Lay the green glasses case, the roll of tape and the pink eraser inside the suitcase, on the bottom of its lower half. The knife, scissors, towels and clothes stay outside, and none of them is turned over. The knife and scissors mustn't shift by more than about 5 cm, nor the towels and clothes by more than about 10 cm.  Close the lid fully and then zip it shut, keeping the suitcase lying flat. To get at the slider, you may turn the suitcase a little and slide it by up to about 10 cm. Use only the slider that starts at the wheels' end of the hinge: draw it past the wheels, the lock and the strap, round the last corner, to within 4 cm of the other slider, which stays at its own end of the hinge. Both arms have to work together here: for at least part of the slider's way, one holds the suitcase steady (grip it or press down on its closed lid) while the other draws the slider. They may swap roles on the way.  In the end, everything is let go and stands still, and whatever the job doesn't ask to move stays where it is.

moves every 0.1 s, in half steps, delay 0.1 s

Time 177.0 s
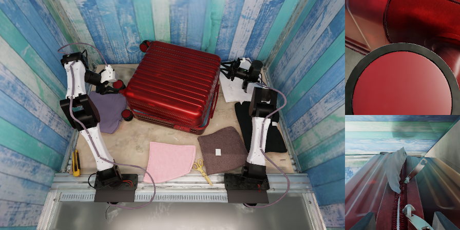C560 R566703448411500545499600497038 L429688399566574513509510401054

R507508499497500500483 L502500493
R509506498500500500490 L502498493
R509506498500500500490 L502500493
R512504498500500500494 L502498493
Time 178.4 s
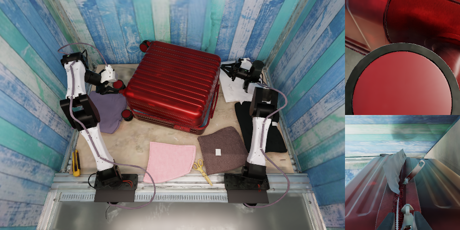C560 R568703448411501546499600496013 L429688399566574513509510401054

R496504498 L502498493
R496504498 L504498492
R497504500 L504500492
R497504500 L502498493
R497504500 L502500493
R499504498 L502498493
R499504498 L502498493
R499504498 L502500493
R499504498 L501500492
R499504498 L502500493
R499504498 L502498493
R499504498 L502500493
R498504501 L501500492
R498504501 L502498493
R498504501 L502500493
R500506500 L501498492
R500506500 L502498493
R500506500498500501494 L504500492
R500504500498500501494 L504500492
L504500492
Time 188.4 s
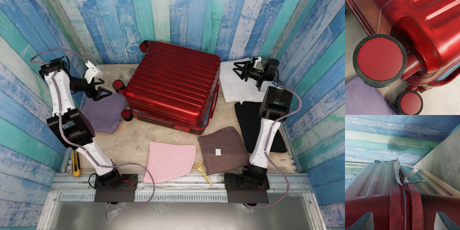C560 R584698443417508555512599505044 L422671387566565536556489418089

R492514499 L482498535519500508500
R494510499 L484500528515500509500
R496506501 L489500522511500507500
R498506501 L493502513507500505500
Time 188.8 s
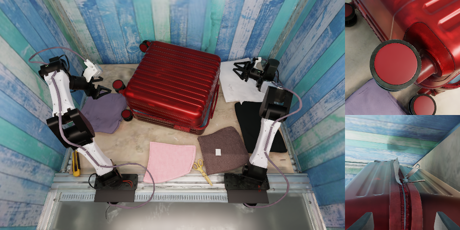C560 R584699443417508555512599504044 L421671390565564541557496418089

R498506501 L495502509
R498506501 L498504504
R498506501 L498504501
R498504501 L500504500
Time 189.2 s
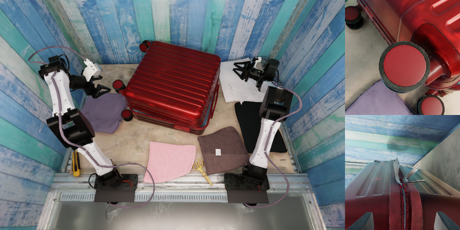C560 R584699443417508555512599504044 L420670392564564543557499418089

R498504501 L500504500
R498504501 L500504500
R498504501 L500504500
R498504501
R498504501 L500504500
R498504501
R498504501
R498504501
hold
R498504501
hold
hold
R500504500
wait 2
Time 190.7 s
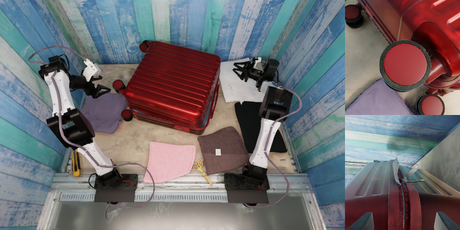C560 R584699443417508555512599504044 L420671392563564543557499418089

hold
hold
hold
hold
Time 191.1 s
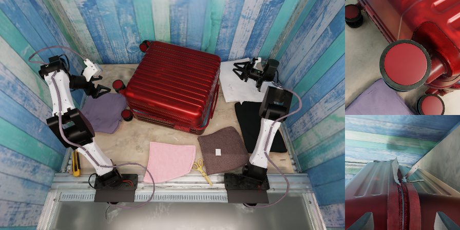C560 R584699443417508555512599504044 L420671392563565543557499418089

done
